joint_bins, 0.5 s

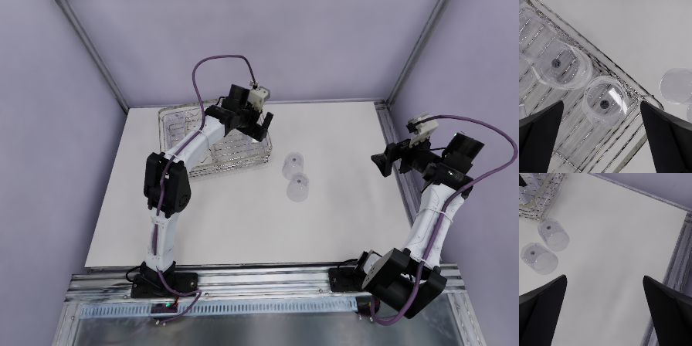R joints -37 64 62 -38 -57 -35, 298 -365 280, 85 41 -34, 44 -90 0, 90. L joints -29 127 115 -33 7 8, 500 12 156, 56 -46 -69, -64 -77 -1, 89. Camera -156 -6 947, 51 1 -86, -3 -100 -2

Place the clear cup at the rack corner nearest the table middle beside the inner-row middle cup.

128 128 128 128 128 128 255 129 130 114 143 131 129 254
